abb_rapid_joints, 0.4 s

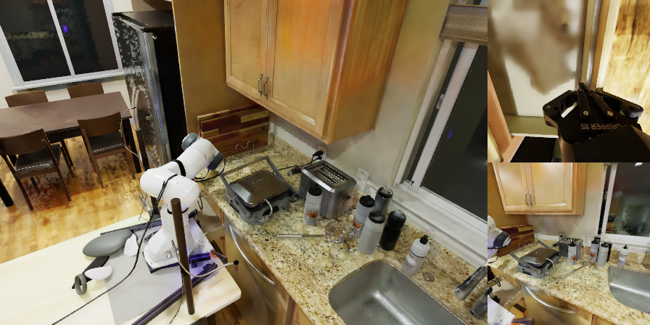R joints 34 81 34 -97 -86 142 35, 145 500 -232, 4 -6 -100, -100 -1 -4, 0. Camera -223 -925 1085, 44 72 -54, 85 -52 0
MoveAbsJ [34.2,81.2,33.7,-96.9,-86.3,142.3,34.7], vmax, fine, tool0;
g_MoveTo 0.4;

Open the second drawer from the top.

MoveAbsJ [34.0,76.6,35.1,-101.9,-84.6,141.8,36.3], vmax, fine, tool0;
g_MoveTo 0.6;
